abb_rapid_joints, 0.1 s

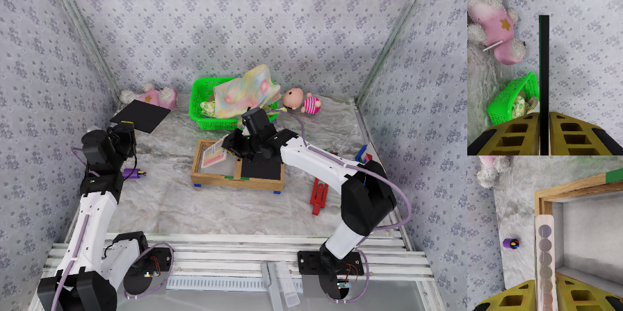R joints 40 95 73 -20 -18 60, 326 37 180, 35 68 -64, -6 -67 -74, 11. L joints 7 48 38 -2 9 -80, 334 332 272, 98 0 -22, 22 -14 97, 6. Camera -171 -8 869, 56 2 -83, 3 -100 -1
T_ROB_R: MoveAbsJ [39.7,94.9,72.6,-19.7,-18.3,60.2], vmax, fine, tool0;
T_ROB_R: g_MoveTo 11.5;
T_ROB_L: MoveAbsJ [7.5,48.4,37.8,-1.7,9.5,-79.9], vmax, fine, tool0;
T_ROB_L: g_MoveTo 5.9;

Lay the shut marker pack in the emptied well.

T_ROB_R: MoveAbsJ [39.7,96.0,72.0,-16.6,-16.2,60.2], vmax, fine, tool0;
T_ROB_R: g_MoveTo 0.0;
T_ROB_L: g_MoveTo 0.0;
